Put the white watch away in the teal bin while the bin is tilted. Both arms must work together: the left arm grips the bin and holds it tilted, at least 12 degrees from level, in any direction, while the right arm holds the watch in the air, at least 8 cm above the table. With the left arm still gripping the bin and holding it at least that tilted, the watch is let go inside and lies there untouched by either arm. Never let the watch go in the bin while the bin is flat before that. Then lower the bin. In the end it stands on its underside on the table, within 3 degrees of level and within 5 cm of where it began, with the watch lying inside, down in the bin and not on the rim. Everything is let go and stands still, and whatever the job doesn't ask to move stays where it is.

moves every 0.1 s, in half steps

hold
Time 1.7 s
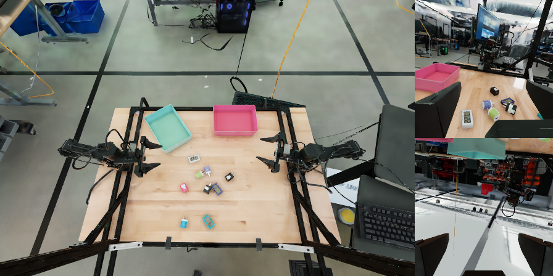C565 R554679318404501527474511404080 L448678310600500505505483402080

R499496498500500497500
R497490500502498493500
R496484498504498492500
R495482497507498489500
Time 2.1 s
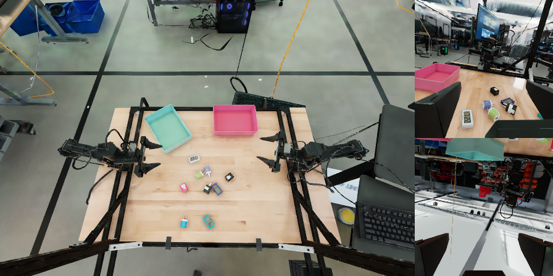C565 R554677318403504525475514404080 L448678310600500505505483402080

R491476495507496486500
R486474496506496482500
R481472493505496481500
R475472492506496479500
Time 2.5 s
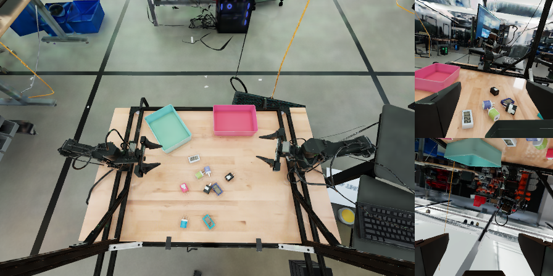C565 R551672317404514524479519404080 L448678310600500505505483402080

R469472494508496478500
R462470492508494475500
R455474490507492474500
R448476491505492472500
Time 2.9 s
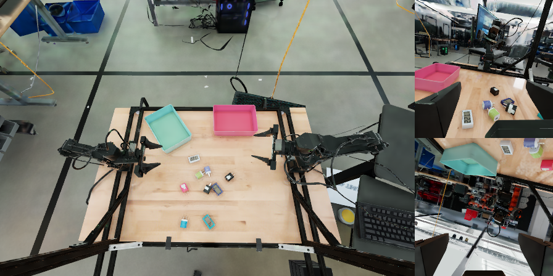C565 R543665315407530521488527405080 L448678310600500505505483402080

R440482490504492471500
R433488491504492471500
R427498493503492469500
R421504496503492469500
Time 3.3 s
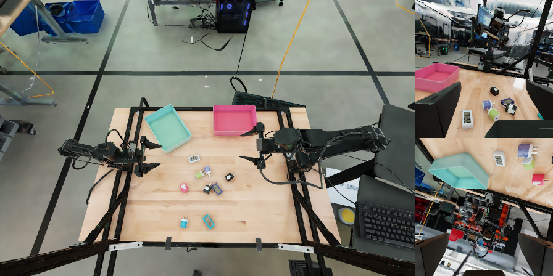C565 R531664314414548517498531405080 L448678310600500505505483402080

R417514497500492469500
R414522497498492470500
R412534501497492469500
R413546505497492469500
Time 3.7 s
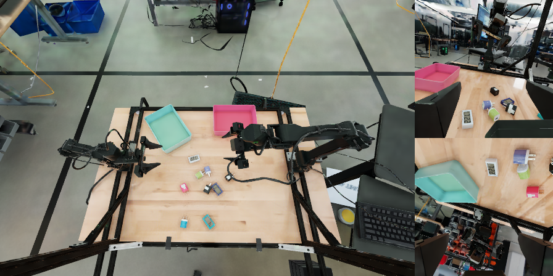C565 R512670314427567512511529405080 L448678310600500505505483402080

R416554505496492470500
R420560507494494471500
R425568508494494471500
R431572511493494472500
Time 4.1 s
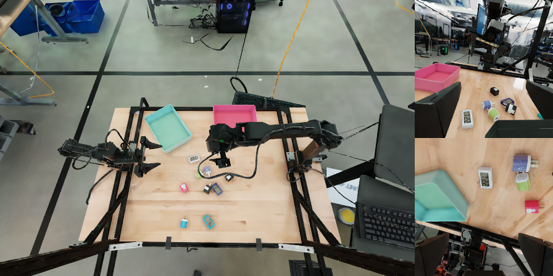C565 R498680315440580507519522404080 L448678310600500505505483402080

R438578513492494475500
R445578512492494478500
R452580511492496478500
R461578512492496478500
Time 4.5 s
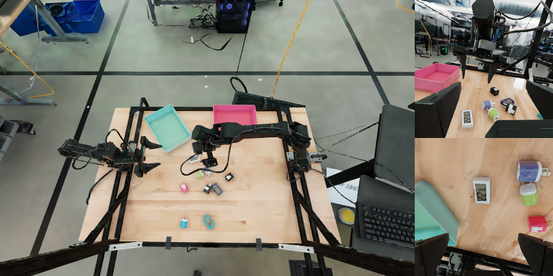C565 R487696318454589500525513404080 L448678310600500505505483402080

R468576511492496481500
R475570511492498484500
R479564510493498485500
R484552508494498490500
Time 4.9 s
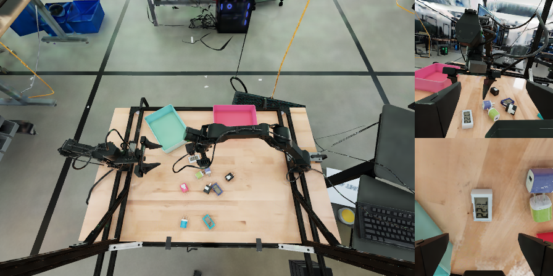C565 R481711321466594494528504404080 L448678310600500505505483402080

R490544506495498491500
R494534505496498493500
R497520503
R498508501
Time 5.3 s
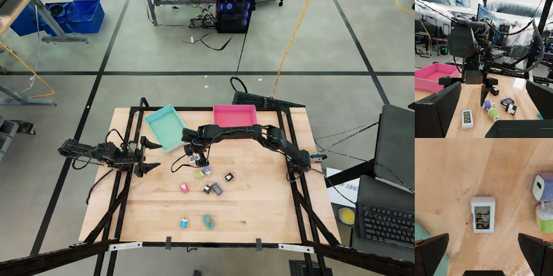C565 R480717321470595491529501404080 L448678310600500505505483402080

hold
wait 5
L501502504498498501500
L502506514496494508500
L504512530493486516500
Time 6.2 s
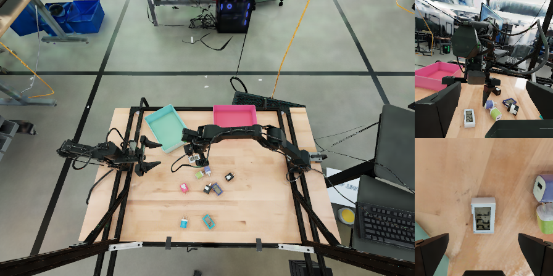C565 R480717321470595491529500404080 L448678311600501508508482402080

L504518546486478524500
L502526558482472531500
L497530571475464536500
L491536580471456540500
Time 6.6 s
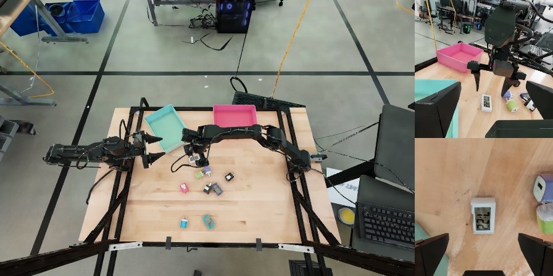C565 R480717321470595491529500404080 L448683324592527527535473410080

L485538588465450539500
L473542593461444541500
L462544595454438538500
L452546592450432537500
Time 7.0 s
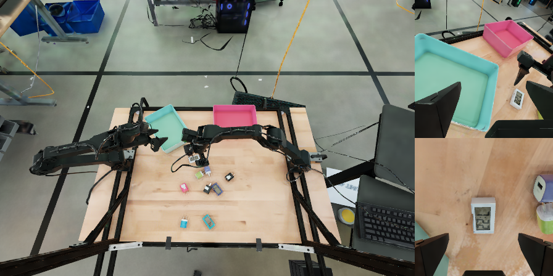C565 R480717321470595491529500404080 L442692343564560547574466442080

L441544588449428532500
L432544581449426530500
L427542572449426527500
L426538562451428523500
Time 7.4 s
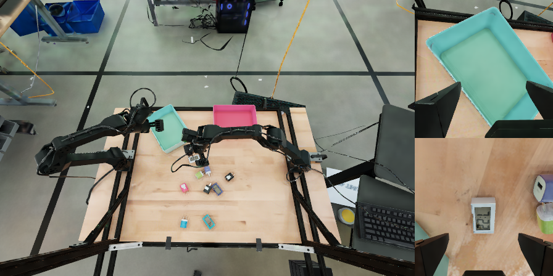C565 R480717321470595491529500404080 L428701359524587543597474499080

L427534550454432517500
L431530539460438515500
L439526530466446513500
L450522521472456510500
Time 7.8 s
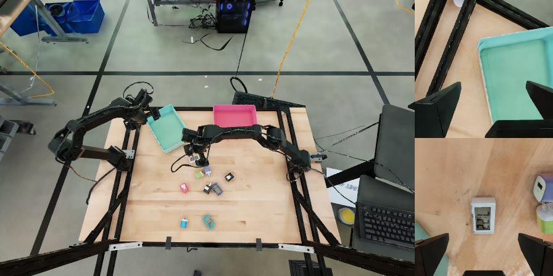C565 R480717321470595491529500404080 L415707367500597524589489543080

L463516512480466507500
L480510507487480503500
L491504502493492501500
hold
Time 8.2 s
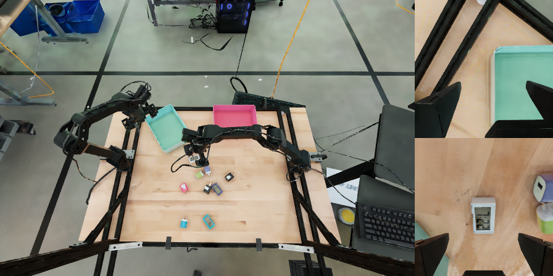C565 R480717321470595491529500404080 L411709368495599516583495555080

hold
hold
hold
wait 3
R498506501500500500488 L504508505500500500460
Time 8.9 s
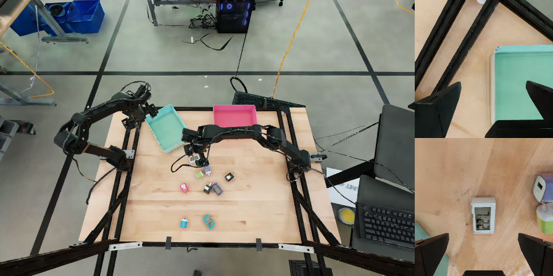C565 R480717321470595491529500404078 L411709368495599515583496555074

R496516498500500500488 L508518506500500500460
R494522499500500500492 L507524505500500500469
R497524500 L507524505500500500489
R497520500 L504526505
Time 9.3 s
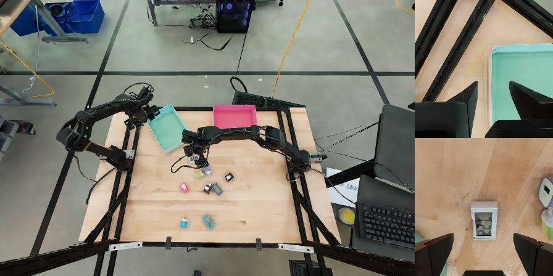C565 R479721321470595491529500404068 L412713369495599515584495555037

R497522500 L503526503
R497524500 L500526500
R499524498 L500526500
R499522498 L500526500
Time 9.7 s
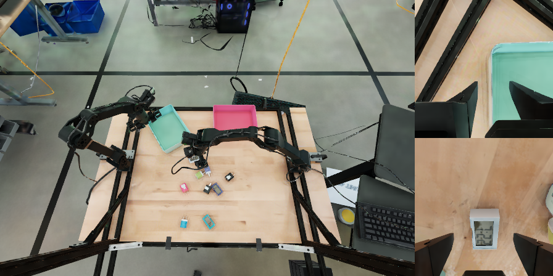C565 R479726321470595491529500404068 L413718369495599515584495555037

R499522498 L500526503
R499518498 L498520501
R500514497 L499516498
R499506498500498500460 L500508500502500499463
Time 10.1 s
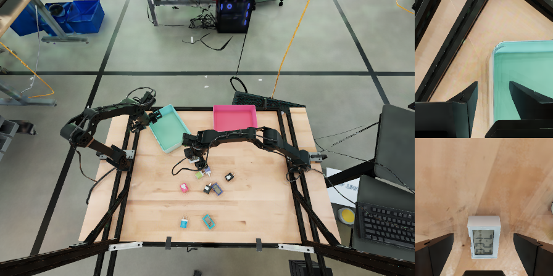C565 R478729321470595491529500404062 L413722369496599515584495555031

R499502498500498500460 L500504500502500499463
R498500501500500500460 L500502500500498500477
R500498500500500500463
R500500500500500500468
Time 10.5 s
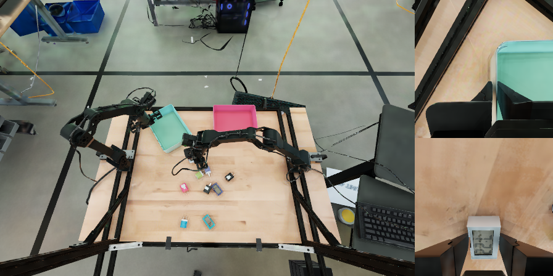C565 R478729321470595491529501404032 L413722370496599516583495555003

R500502500500500500468
R500500500500500500468
R501492502 L502494499503500503498
R500486500 L500486497507500505498
R500478500 L502480496509500505498
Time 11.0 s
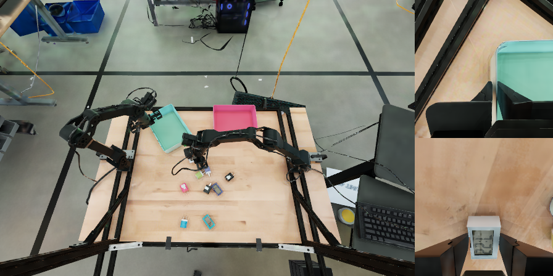C565 R478727321470595491529500404032 L413721369494598518584495555003

R496470501 L502478496511500507498
R497472500 L503476495512500508498
R497470503 L505474493512500508498
R497470503502506506490 L506474495511500507498
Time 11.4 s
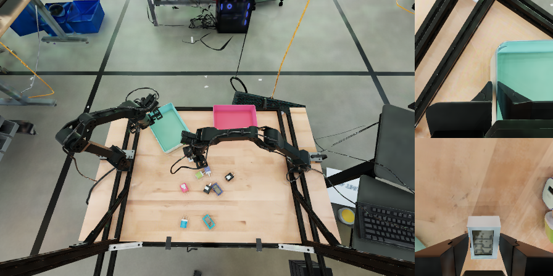C565 R478722321470595491529500404032 L413716368488596526584496554003

R495470504505512512490 L506476495511500507498
R495474507507516515490 L506476495514500507498
R495474504507518515490 L505476493512500508498
R494470505509516514490 L506476492511500507498
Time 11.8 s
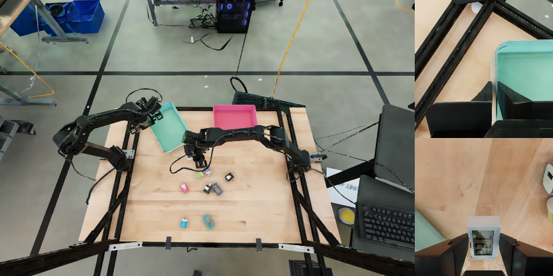C565 R477717322461592499519507402032 L414711367483593534584496554003

R495470507509516514490 L505478491511498507498
R494472508507516515490 L505478491514498507498
R494472508507516515490 L508476494514500507498
R492472509507516515490 L508476491511500507498
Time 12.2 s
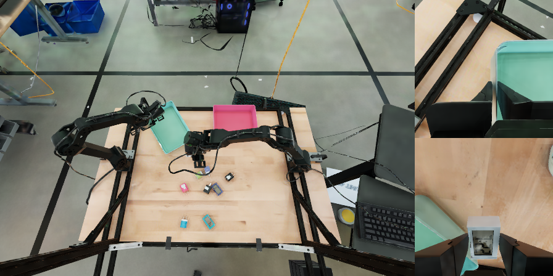C565 R476712323453588508509513401032 L415707365479589540584495553003

R492472509507514515490 L508476491511500507498
R495482507505510509490 L505486493508500504498
R498494501 L502496499
hold
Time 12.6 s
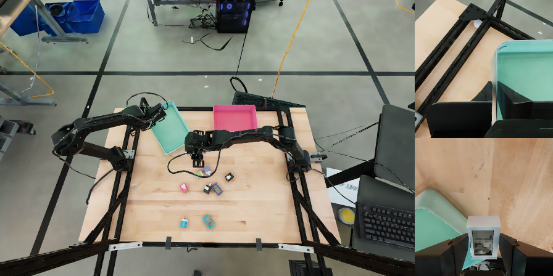C565 R475709325449585514501517402032 L416704364477586545584495553003

hold
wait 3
R489492512503502503490
R461474543506512510490
R432454575512524521490
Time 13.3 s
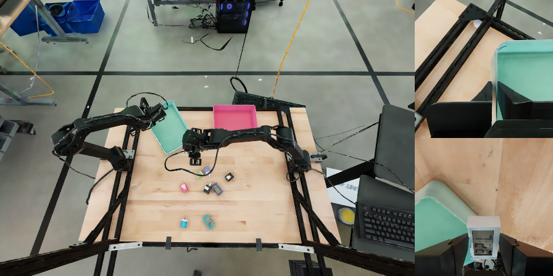C565 R470706329446582520495520402032 L416704364477586545584495553003

R425442597515530527490
R438446594513528525490
R461462566510520518490
R483484530504510507490
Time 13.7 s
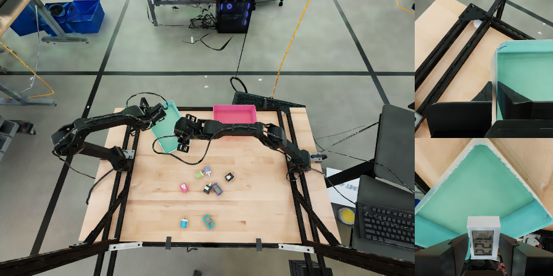C565 R459697345439571536476527407032 L416704364477586545584495553003

R495498504
hold
hold
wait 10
R495512504
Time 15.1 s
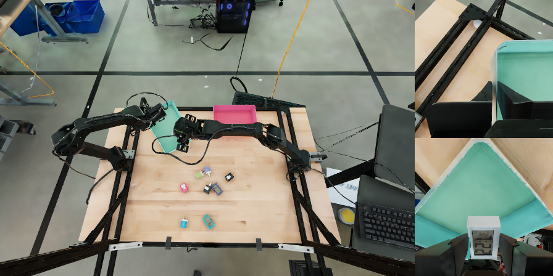C565 R459697345439571536476526407032 L416704364477586545584495553003

R492522509502500499490
R492528509
R492524512
R491524511
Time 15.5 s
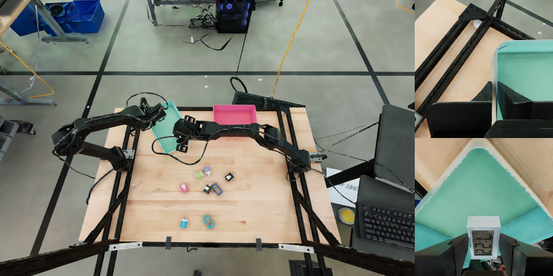C565 R457703347440571536476527407032 L416704364477586545584495553003

R490522513502500499490
R492524512
R491526511
R492526512
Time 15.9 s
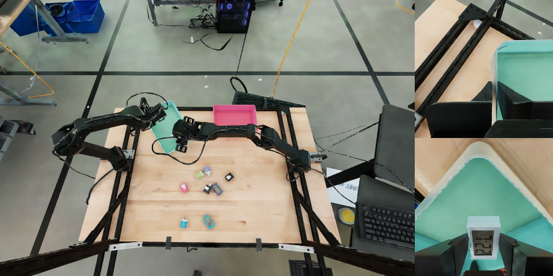C565 R456708349440572536476527407032 L416704364477586545584495553003

R492526512
R491524511
R491524511
R491526511
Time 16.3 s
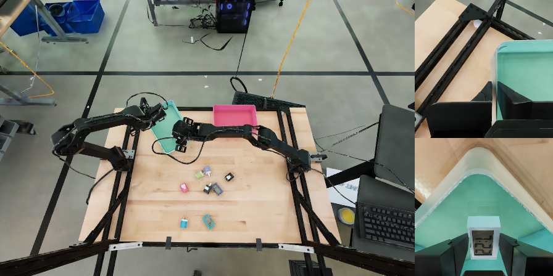C565 R454713351440572536476527407032 L416704364477586545584495553003

R491524511
R492520509
R495514507
R497504505502500499514
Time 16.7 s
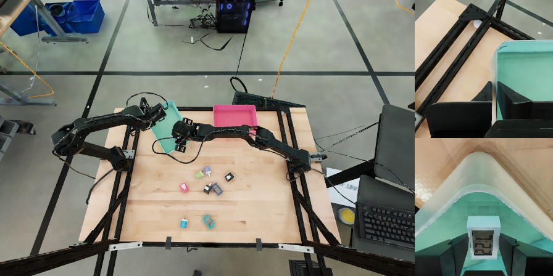C565 R453717353440571536476527407032 L416704364477586545584495553003

R500500503502500499513
R500498503500500500511
hold
hold
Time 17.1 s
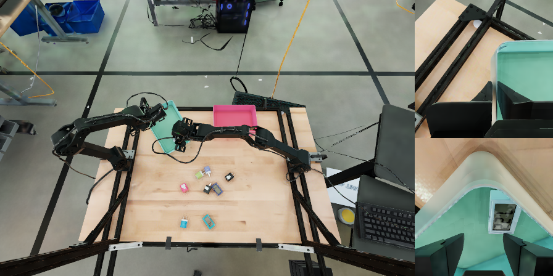C565 R453717353441572537476528407043 L416704364477586545585495553003

hold
hold
R503490495
R506478492
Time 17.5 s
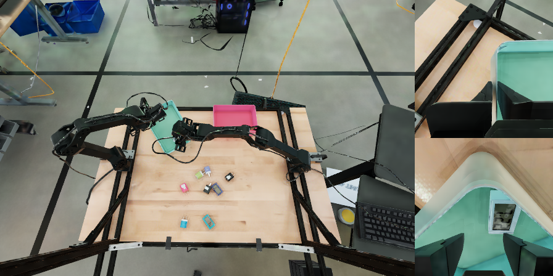C565 R453716353441572536476528407043 L416704364477586545585495553003

R508472491
R508470491
R509474489
R509474489
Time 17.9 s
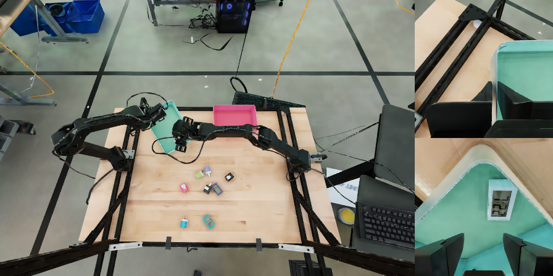C565 R455711351441572536477528407043 L416704364477586545585495553003

R508472491
R508474491
R508472491
R509472489
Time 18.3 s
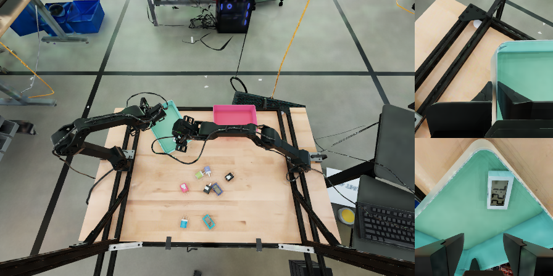C565 R456705349441572536477528407043 L416704364477586545585495553003

R509474489
R509476489
R505482493
R502494499
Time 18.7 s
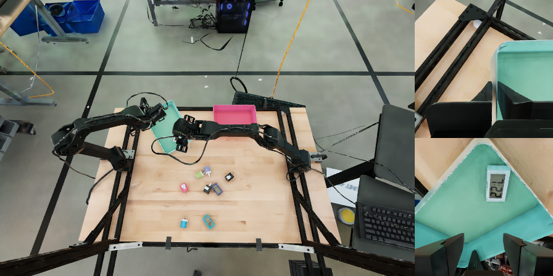C565 R457701347440572536477528407043 L416704364477586545585495553003

hold
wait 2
L498508504496500498498
L495514507491500495498
L492522509488500492498
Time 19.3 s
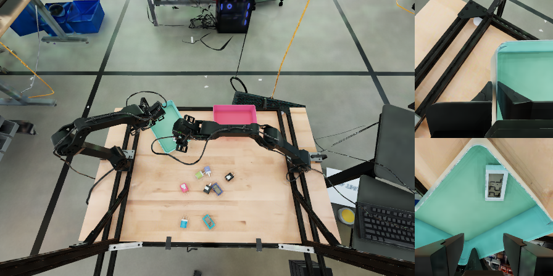C565 R457701347440572536477528407043 L416706365479588542584495554003

L493524511488500492498
L492526509486500493498
L493526511486502493498
L495526509488502492498
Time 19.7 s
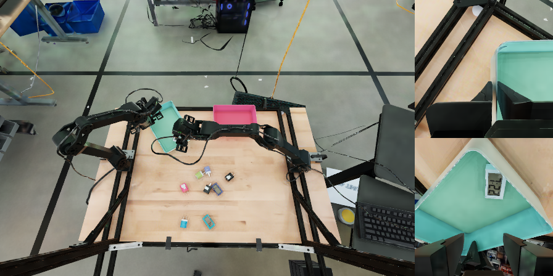C565 R457701347440572536477528407043 L414711367484593534584495554003

L494526508488500492498
L494528505486500493498
L495528507486500493498
L495528507488500492498
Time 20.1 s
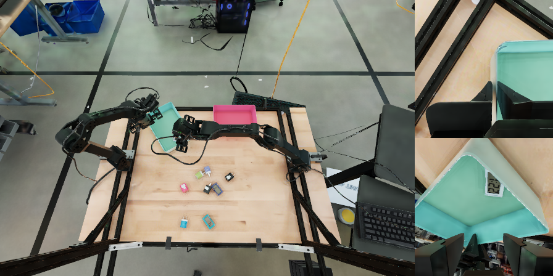C565 R457701347440572536477528407043 L413716369489596525583495555003

L495528507487500490498
L495526504488502492498
L497522503489500493498
L498518504492500496498
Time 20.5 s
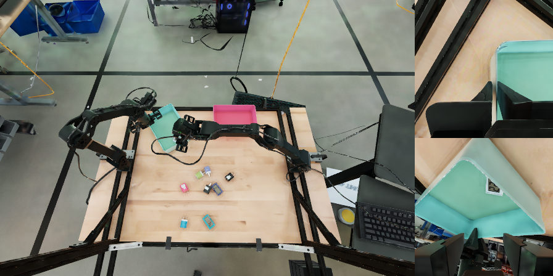C565 R457701347440572536477528407043 L413721369494598518583495555003

L498514501492500496498
L498508501496500498524
L500502500499500498524
L500502500500502500518
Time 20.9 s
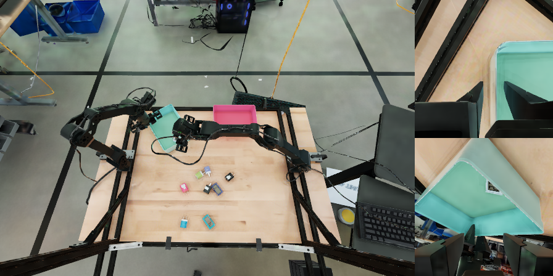C565 R457701347440572536477528407043 L412722370496599515583495556025

L500500500
hold
hold
hold
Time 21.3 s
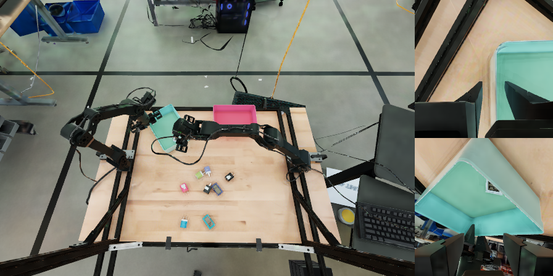C565 R457701347440572536477528407043 L412722370496599516583495555026

L499490498500500500515
L500476500500500500515
L502470499500500500509
L503470500
